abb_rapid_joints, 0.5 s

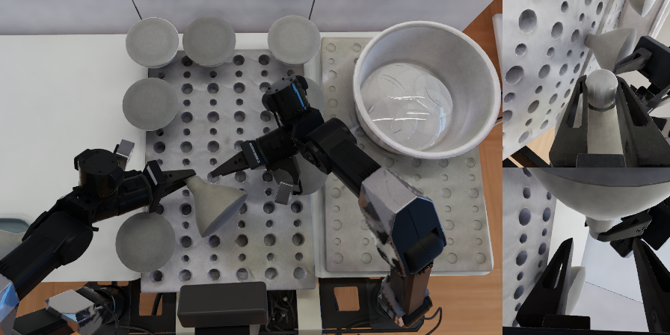R joints 35 117 -94 30 66 -148, 261 37 171, -34 88 -33, -21 27 94, 50. L joints -30 83 -47 1 -29 -77, 255 107 151, 34 -79 -51, 38 -38 84, 23. Camera 126 -9 868, 20 -1 -98, -2 -100 1
T_ROB_R: MoveAbsJ [35.3,116.7,-94.1,29.9,66.2,-148.0], vmax, fine, tool0;
T_ROB_R: g_MoveTo 49.9;
T_ROB_L: MoveAbsJ [-29.8,82.7,-47.5,1.3,-28.6,-77.1], vmax, fine, tool0;
T_ROB_L: g_MoveTo 23.4;

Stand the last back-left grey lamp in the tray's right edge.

T_ROB_R: MoveAbsJ [38.0,117.2,-91.5,23.0,65.1,-143.3], vmax, fine, tool0;
T_ROB_R: g_MoveTo 49.7;
T_ROB_L: MoveAbsJ [-29.8,83.0,-47.4,0.7,-28.8,-77.1], vmax, fine, tool0;
T_ROB_L: g_MoveTo 0.0;
